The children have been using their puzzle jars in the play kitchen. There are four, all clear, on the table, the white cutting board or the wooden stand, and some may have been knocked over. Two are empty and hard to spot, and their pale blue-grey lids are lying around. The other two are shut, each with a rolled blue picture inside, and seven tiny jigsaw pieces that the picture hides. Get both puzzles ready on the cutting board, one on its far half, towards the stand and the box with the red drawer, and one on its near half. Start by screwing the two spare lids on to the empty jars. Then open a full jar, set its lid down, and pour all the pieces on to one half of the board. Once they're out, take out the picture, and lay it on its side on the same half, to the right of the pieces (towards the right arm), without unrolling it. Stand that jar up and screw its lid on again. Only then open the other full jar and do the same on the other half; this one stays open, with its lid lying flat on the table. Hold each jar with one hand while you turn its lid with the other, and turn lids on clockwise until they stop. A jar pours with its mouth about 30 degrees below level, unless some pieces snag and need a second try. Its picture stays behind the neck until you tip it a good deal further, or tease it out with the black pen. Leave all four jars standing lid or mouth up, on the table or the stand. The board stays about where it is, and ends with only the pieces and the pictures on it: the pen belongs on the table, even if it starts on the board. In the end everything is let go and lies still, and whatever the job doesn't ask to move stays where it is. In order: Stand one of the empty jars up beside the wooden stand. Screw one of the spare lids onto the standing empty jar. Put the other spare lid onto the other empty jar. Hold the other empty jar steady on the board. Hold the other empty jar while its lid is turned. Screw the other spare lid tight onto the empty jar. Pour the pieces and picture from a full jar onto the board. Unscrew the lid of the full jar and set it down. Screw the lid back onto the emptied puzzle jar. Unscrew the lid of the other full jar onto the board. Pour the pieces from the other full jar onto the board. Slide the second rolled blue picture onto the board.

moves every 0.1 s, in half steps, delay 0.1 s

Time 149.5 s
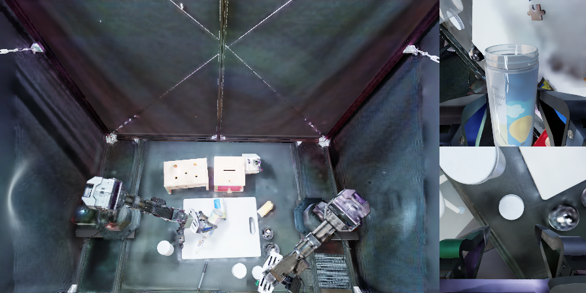C563 R553786250498600499546502589062 L502791298584554489536431436045

L502504510
L501504508
L500504504
hold
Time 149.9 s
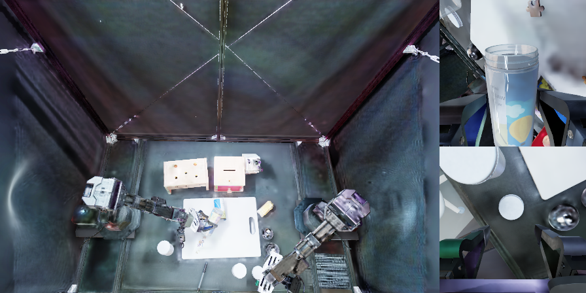C563 R553786250498600499546502589062 L502791299583554489537431438045

L501504502
hold
hold
hold
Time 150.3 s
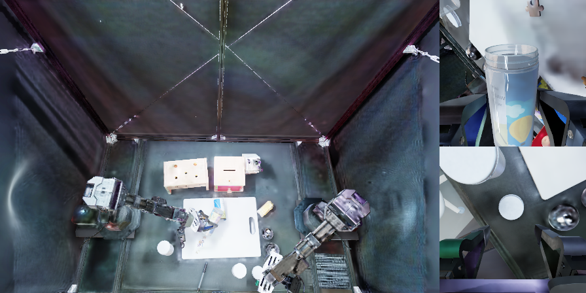C563 R553786250498600499546502589062 L503792300583555490538431438045

hold
L495502493506502498490
L490506485513506499490
L486500471524516497490
L483496459533524497490
L483496464532524498490
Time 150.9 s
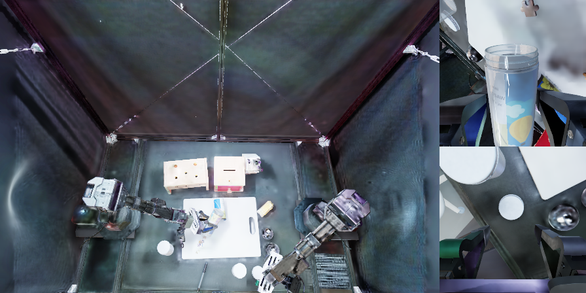C563 R553786250498600499546502589062 L503791298584554491533438429045

L484496472525518498490
L489498483514510498490
L491502489506506500490
L493502492
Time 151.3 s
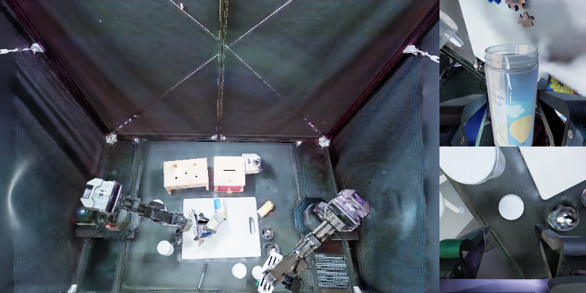C563 R553786250498600499546502589062 L502791294584554491525447419045

L492502490
L490504491
L491504493
L491504493
L493502494
L495500498
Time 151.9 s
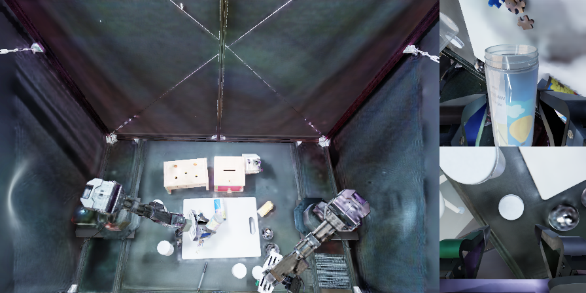C563 R553786250498600499546502589062 L501791294584554491525448418045

hold
hold
hold
hold
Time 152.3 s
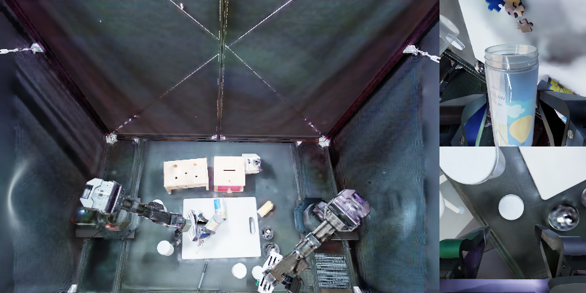C563 R553786250498600499546502589062 L501791294583554490524448418045

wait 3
L505492502492496507490
L513482506484490513490
L520470511467472531490
L523466521453454545490
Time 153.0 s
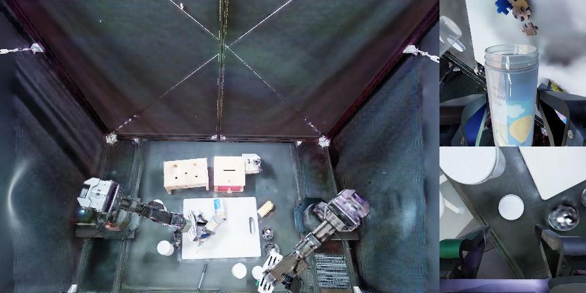C563 R553786250498600499546502589062 L501791293580560489531445423045

L514476518448440553490
L510486515466452538490
L506490515471450540490
L507492512479442532490
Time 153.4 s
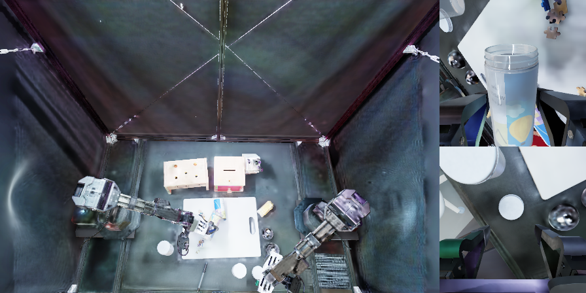C563 R553786250498600499546502589062 L501788295562578492567442454045

L506498509483432528490
L509504505499434513490
L511502500510440504490
L512504504523442493490
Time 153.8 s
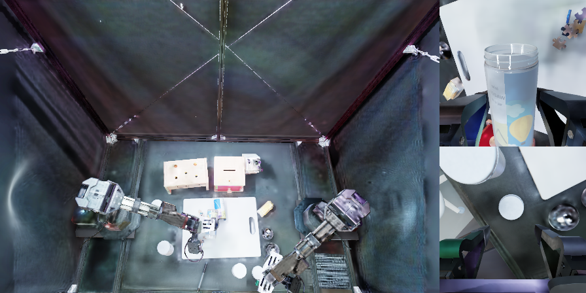C563 R553786250498600499546502589062 L500789297549587508587451494045

L513504506528440484490
L518504501541440473490
L520504501549438465490
L523498499556452467490
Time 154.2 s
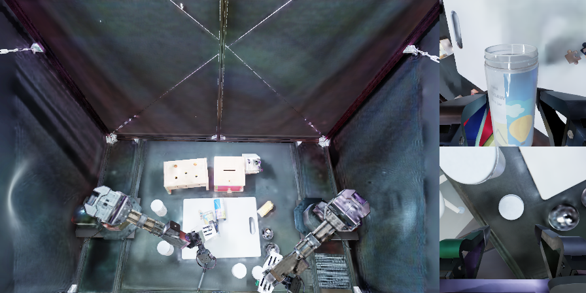C563 R553786250498600499546502589062 L500791297547578542579442521045

L528492500560464473490
L536482498555488491490
L539478499544502508490
L549472489536516524490
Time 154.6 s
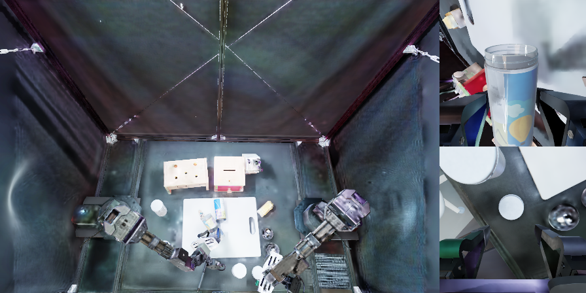C563 R553786250498600499546502589062 L504792296544555571570429511045

L558472479531522533490
L563476468530530542490
L564478466530532546490
L556482467527532545490
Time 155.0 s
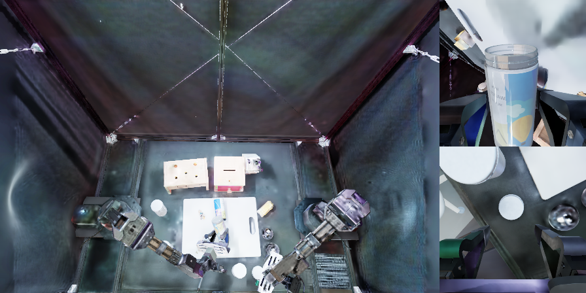C563 R553786250498600499546502589062 L512789293544551574585449485045

L547482472525528541490
L530484479517518526490
L519482488508508510490
L510486494
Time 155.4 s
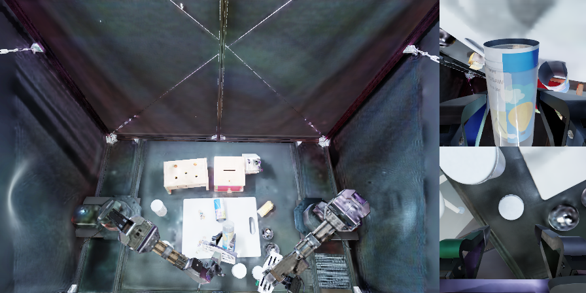C563 R553786250498600499546502589062 L519788289543551574590474465045

L507486497
L507488497
L507488497
L506488500
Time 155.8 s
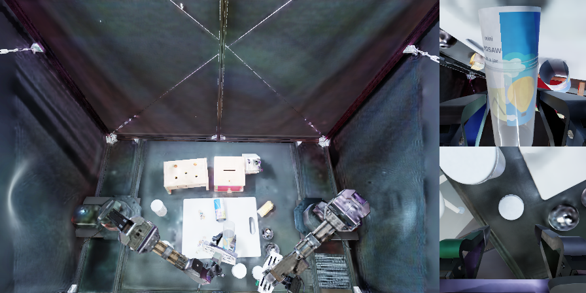C563 R553786250498600499546502589062 L519787288543551574590475464045

L507488497
L506490498
L504496498
hold
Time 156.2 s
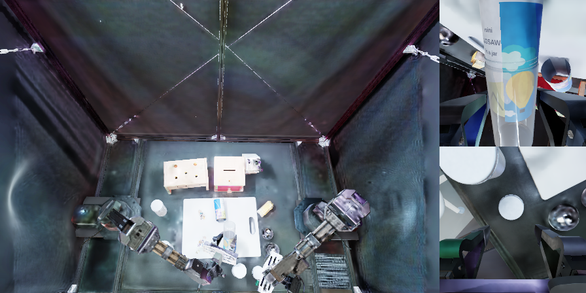C563 R553786250498600499546502589062 L519786288544550574590474465045

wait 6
L497490510
L496478517
L497490508503500501490
L500502500
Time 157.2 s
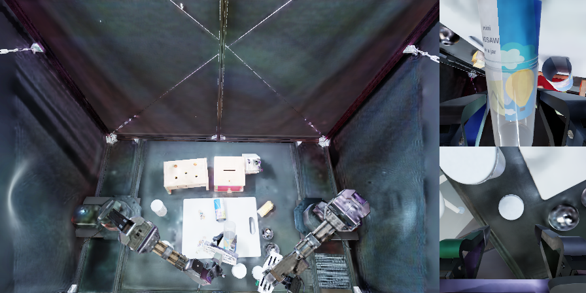C563 R553786250498600499546502589062 L520786288544550575590475464045

L499504498
L499504498
hold
hold
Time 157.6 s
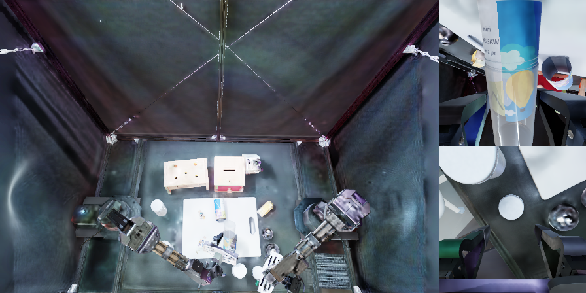C563 R553786250498600499546502589062 L519786288544549575590476464045

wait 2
L500486511
L499472520
L500486511
L502504504
L500508500
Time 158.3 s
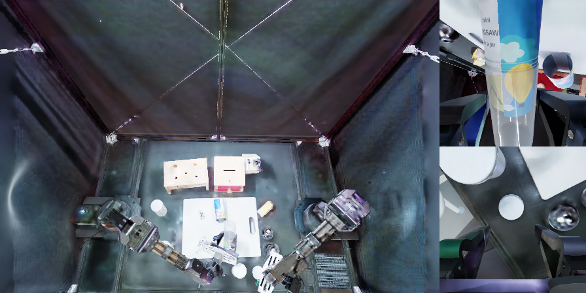C563 R553786250498600499546502589062 L520785289544549575590475464045

L498510496
L498508496
L499504498
hold
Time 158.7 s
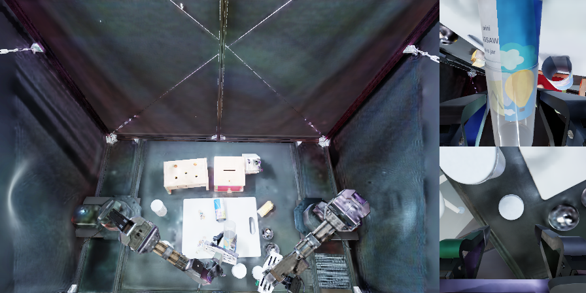C563 R553786250498600499546502589062 L520786289544549575590475464045

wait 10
L498484512
L497468520
L498466522
L497466525
L500498511
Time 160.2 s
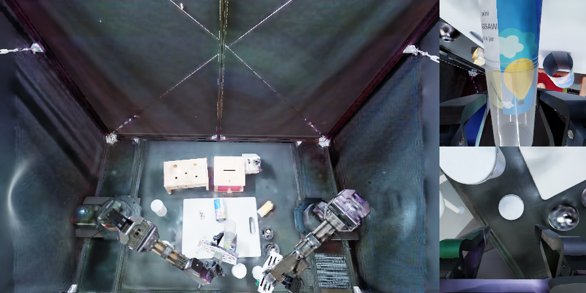C563 R553786250498600499546502589062 L520784289544550575590475464045

L501526491
L500524489
L497514493
hold
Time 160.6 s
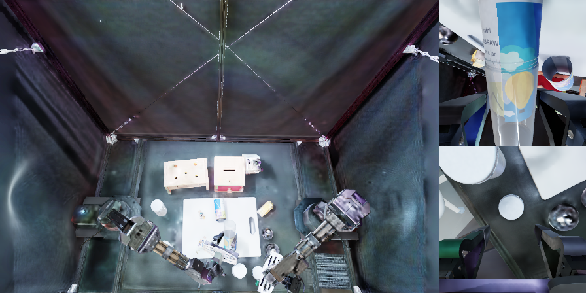C563 R553786250498600499546502589062 L520786289544550575590475464045

hold
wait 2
L491496510494494491490
L485490517488488481490
L474492526482482473490
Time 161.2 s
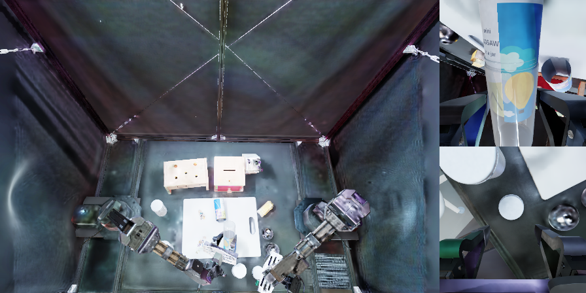C563 R553786250498600499546502589062 L519787289544550575590471467045

L467486531479478465490
L463490537478476461490
L460492540478476461490
L453496543479476465490
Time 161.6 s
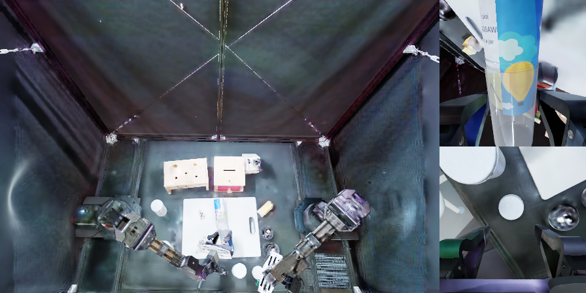C563 R553786250498600499546502589062 L514787292544550574584449484045

L449496544479476465490
L444500544482478466490
L440504544482478466490
L439508542483478468490
